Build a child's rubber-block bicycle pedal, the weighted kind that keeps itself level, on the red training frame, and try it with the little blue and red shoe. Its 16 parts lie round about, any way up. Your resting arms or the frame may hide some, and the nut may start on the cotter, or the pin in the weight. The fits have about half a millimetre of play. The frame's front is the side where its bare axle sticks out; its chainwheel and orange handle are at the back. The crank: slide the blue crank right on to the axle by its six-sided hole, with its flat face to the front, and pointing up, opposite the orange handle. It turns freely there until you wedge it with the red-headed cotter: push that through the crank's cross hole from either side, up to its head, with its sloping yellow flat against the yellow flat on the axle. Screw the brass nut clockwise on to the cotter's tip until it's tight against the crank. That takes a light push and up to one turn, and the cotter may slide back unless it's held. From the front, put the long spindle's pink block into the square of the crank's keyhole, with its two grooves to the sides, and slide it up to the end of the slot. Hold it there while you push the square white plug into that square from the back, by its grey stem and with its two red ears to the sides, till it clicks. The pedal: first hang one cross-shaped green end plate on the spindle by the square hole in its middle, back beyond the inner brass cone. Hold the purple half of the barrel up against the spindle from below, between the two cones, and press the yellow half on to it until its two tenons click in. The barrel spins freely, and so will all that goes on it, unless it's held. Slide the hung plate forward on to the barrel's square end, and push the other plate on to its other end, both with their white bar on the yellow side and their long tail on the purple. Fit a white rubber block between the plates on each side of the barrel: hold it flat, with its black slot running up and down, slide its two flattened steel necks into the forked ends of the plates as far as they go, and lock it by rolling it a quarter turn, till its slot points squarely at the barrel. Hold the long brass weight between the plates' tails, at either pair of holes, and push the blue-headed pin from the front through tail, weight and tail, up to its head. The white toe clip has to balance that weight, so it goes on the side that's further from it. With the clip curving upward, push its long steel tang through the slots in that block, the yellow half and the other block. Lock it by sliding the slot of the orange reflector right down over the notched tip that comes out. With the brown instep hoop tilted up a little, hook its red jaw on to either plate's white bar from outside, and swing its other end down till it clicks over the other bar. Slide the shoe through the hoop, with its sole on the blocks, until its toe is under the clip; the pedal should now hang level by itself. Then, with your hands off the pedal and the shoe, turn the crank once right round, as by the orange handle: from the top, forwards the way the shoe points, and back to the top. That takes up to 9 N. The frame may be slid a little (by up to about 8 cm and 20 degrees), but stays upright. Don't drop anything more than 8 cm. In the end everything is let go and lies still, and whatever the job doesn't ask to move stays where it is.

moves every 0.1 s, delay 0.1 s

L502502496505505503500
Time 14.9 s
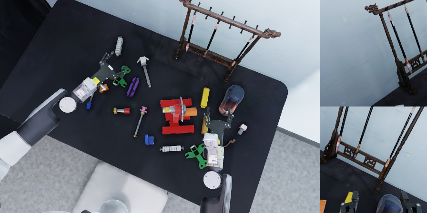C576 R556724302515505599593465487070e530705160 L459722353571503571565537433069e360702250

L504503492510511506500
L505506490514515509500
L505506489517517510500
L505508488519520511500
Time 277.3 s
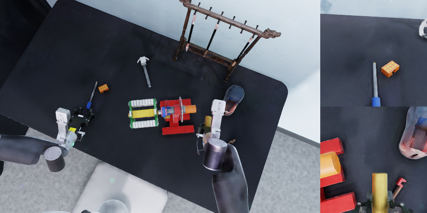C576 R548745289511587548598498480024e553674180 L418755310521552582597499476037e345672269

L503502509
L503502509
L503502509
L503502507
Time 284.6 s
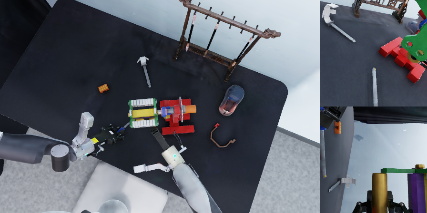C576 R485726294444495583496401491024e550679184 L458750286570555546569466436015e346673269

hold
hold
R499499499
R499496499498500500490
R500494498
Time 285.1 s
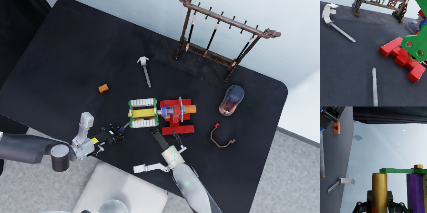C576 R485725294444495583496400491024e550678184 L458750286570555546569466436015e346673269

R501492498498500499490
R501493499
R501492500498500500490
R501496500
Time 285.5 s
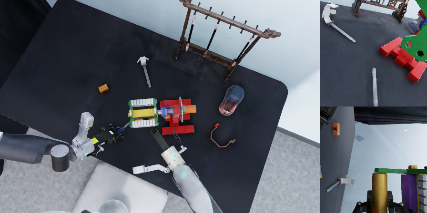C576 R485722294444498583496400494024e552676182 L458750286570555546569466436015e346673269

R501498500
hold
hold
L495493501498504499490
L489486503496508497490
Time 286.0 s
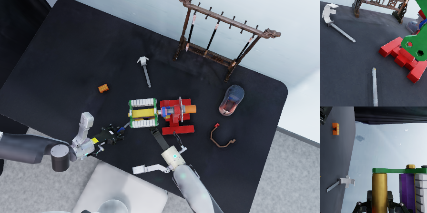C576 R485722294444498583496400495024e552675182 L458749285570555544568465436015e345671269

L483479509495510495490
L481476510495512493490
L480477511495513493490
L479480512495513494490
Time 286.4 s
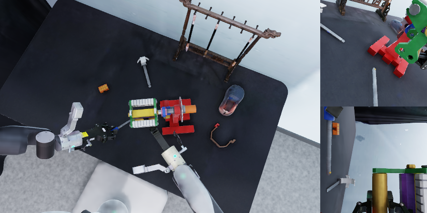C576 R485722294444498583496400495024e552675182 L452742285581552526552453429015e336661265

L481482512495513494490
L483483512495513493490
L485483510495513493490
L486483509495514493490
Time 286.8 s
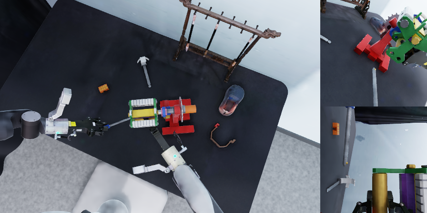C576 R485722294444498583496400495024e552675182 L445735287589545503531442425015e332654262

L489481508495514493490
L491480507496514493490
L498481505497512494490
L503484505498509496490
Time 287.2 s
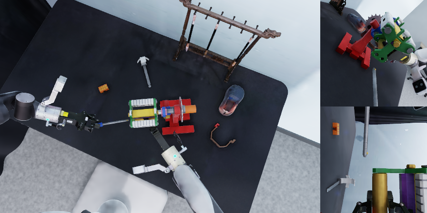C576 R485722294444498583496400495024e552675182 L440728288592535481510434425015e333653263

L508488503499506497490
L509493502500503498490
L509495501
L506496501
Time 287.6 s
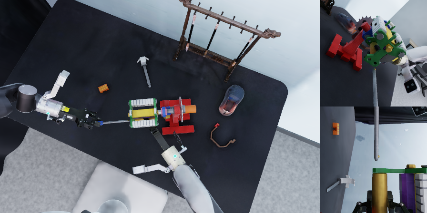C576 R485722294444498583496400495024e552675182 L442725289591532474502433426015e335655266

L504497502
L503498501
L502498501
L502498501
L502498501
L502498501
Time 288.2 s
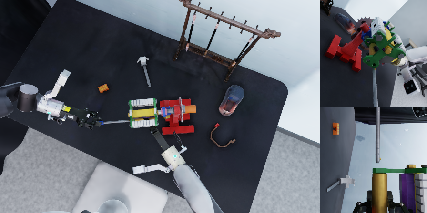C576 R485722294444498583496400495024e552675182 L443724289591532473502433426015e335655266

hold
hold
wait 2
L503500500
L505499501499500500490
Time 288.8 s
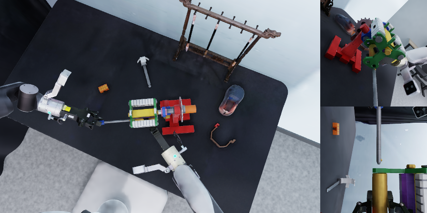C576 R485722294444498583496400495024e552675182 L443724289591532473502433426015e335655266

L506499500
L505500501
L503500501
L503500502
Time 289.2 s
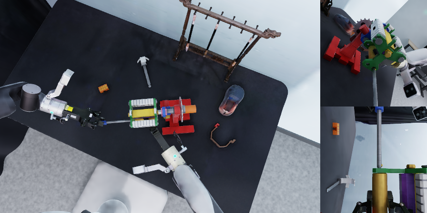C576 R485722294444498583496400495024e552675182 L445723289591531473502432427015e336656267

L503500502
L503500501
L503500501
L503500501
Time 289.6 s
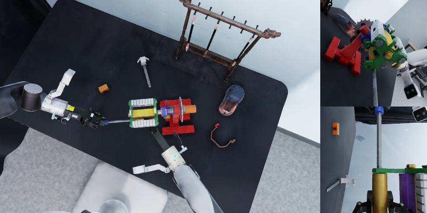C576 R485722294444498583496400495024e552675182 L447723289591531473502432427015e337656267

L504500501
L503500501
L503500501
L503500501
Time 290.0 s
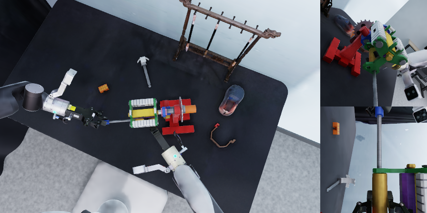C576 R485722294444498583496400495024e552675182 L448723289591531473502432427015e337656268

L503500500
L503500500
hold
hold
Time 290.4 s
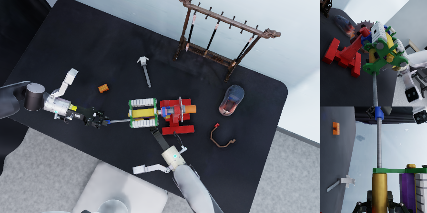C576 R485722294444498583496400495024e552675182 L449723290591531473502432427015e338657268

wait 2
L504500500
L509500501
L513499501
L514499501
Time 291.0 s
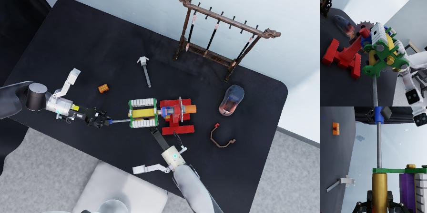C576 R485722294444498583496400495024e552675182 L452723290591531473502432427015e339658269

L515499502
L515499502
L514499502
L514499502
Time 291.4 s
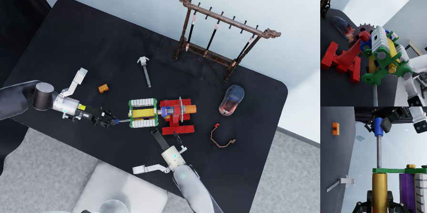C576 R485722294444498583496400495024e552675182 L457723290591532473502432427015e342659271

L515499502
L515499502
L514499502
L514499501
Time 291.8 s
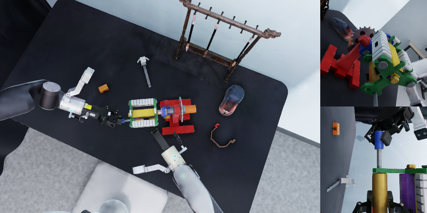C576 R485722294444498583496400495024e552675182 L463723290591531473502432427015e345661273

L509499501
L507499501
L508499501
L509499501
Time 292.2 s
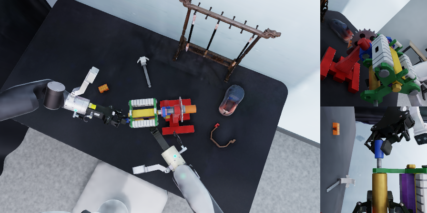C576 R485722294444498583496400495024e552675182 L467723291591532473502432427015e347662275

L506499501
L505499501499501500490
L507499501
L506499500
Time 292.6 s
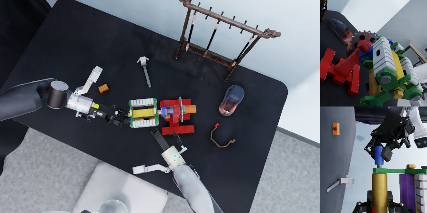C576 R485722294444498583496400495024e552675182 L469722291591532472502432427015e349663276

L504499500
L504499500
L503499500
hold
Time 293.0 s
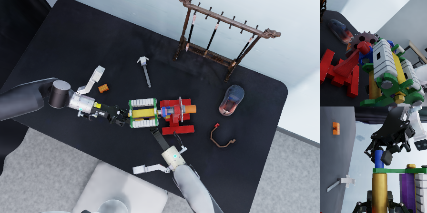C576 R485722294444498583496400495024e552675182 L471722291591532472502431427015e350663277

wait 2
R499500500500500500514
R499500500500500500509
R499500499500500500507
R502502499
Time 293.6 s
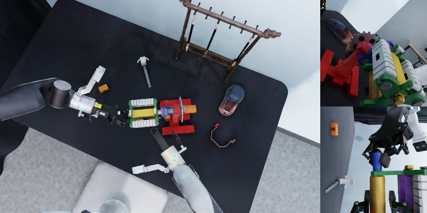C576 R485721294444498583496400495032e552675182 L471722291591532472501431427015e350664277

R502503500
R502503500
R506502493
R511502486
R514501480
R515502478
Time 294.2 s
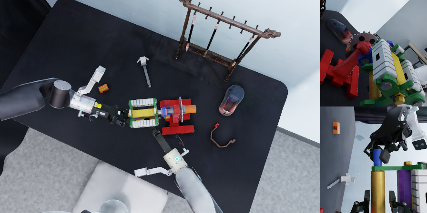C576 R488721290444498583496400495032e554674179 L471722291591532472501431427015e350664277

R514502479
R513502481
R507501489 L499500501503500500490
R503501496 L499501502505500500490
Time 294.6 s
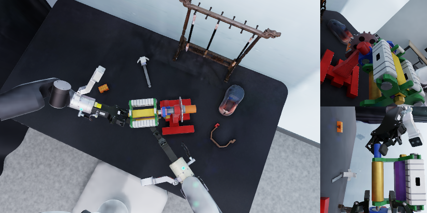C576 R493722283444498583496400495032e556672173 L471722291591532472501432427015e350663277

L499501503506499501490
L499501504506499501490
L499501502503500501515
L500501501501500500515
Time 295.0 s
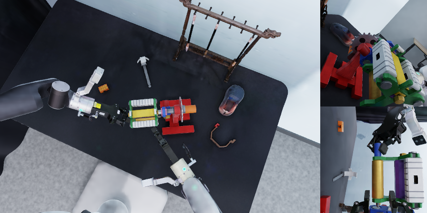C576 R493722283444498583496400495032e556671172 L471722292591534475502437422015e349663276

L500501500500500500513
L498504498
L498505498
L498505498
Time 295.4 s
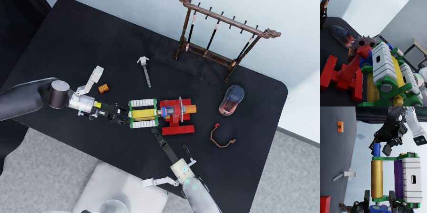C576 R493722282444498583496400495032e556671172 L471721293591533476502438422028e349663276

L498505498
L493502501
L488498504501500501500
L484496511506499501500
L484494517510499500500
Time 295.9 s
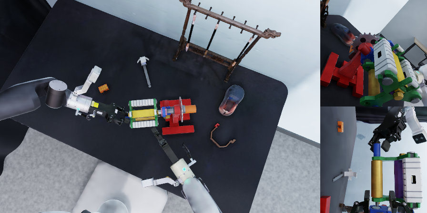C576 R493722282444498583496400495032e556671172 L468722293591535476502439421028e348662275

L485495526516498500500
L486496533521497501500
L490498539527497501500
L494499543531497501500
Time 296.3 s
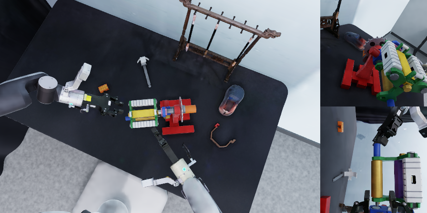C576 R493722282444498583496400495032e556671172 L462721304591540488505461408028e344659273

L497502544533496502500
L498504543533495502500
L501507540532496502500
L504510539532497503500
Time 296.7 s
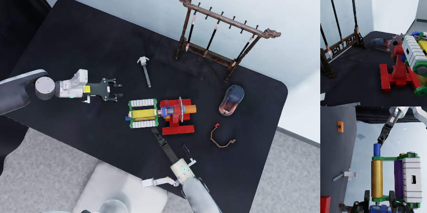C576 R493722282444498583496400495032e556671172 L461722322590542514511509401028e344658274

L506513536531497504500
L507514535532497504500e516519506
L508517533532498504500e520523506
L509519532531497504500
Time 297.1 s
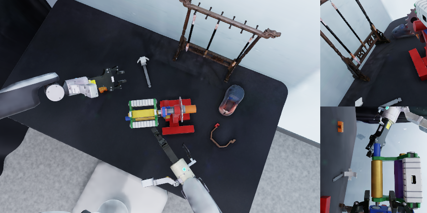C576 R493722282444498583496400495032e556671172 L463727338586535536513555418028e350664276

L510521530531498505500
L511523528531498505500
L511524525529499505500
L511524521526499505500
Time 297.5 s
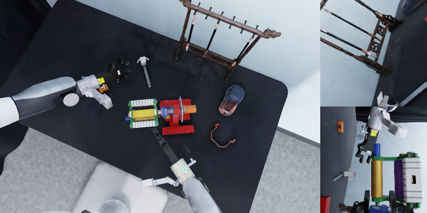C576 R493722282444498583496400495032e556671172 L467734351583519552510587452028e362673279

L509521517522499504500
L508520513519500504500
L505513507510500502500
L502506501
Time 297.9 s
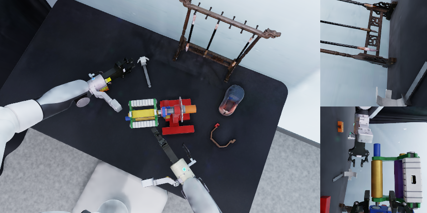C576 R493722282444498583496400495032e556671172 L470741358582507557505598481028e376682279

hold
hold
hold
L511499502
L520499504
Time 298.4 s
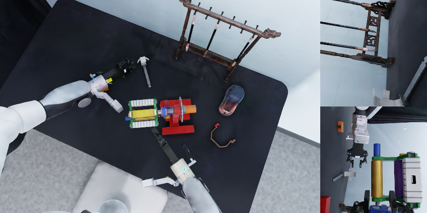C576 R493722282444498583496400495032e556671172 L471742358582506557505598481028e379683278

L522497504
L517496506
L514498507
L513498507
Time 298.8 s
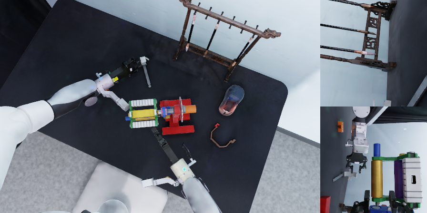C576 R493722282444498583496400495032e556671172 L477742360582506557505598481028e385685278

L511498506
L509497505
L506498503
L506498504
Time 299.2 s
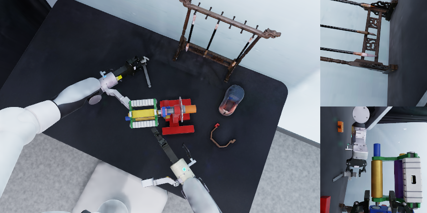C576 R493722282444498583496400495032e556671172 L481742361582506557505598481028e391686277

L507498505
L508498505
L506498504
L503498502
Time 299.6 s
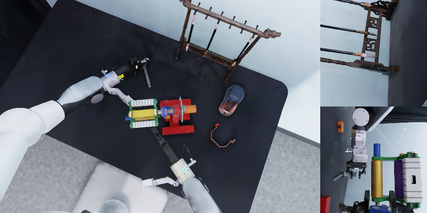C576 R493722282444498583496400495032e556671172 L483742363582506557505598481028e394686277

L502497501
L501497502
L500498502
L500498502
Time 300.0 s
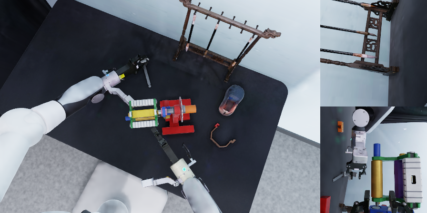C576 R493722282444498583496400495032e556671172 L483742363582506557505598481028e395687276

L501498501
L501499500
hold
hold
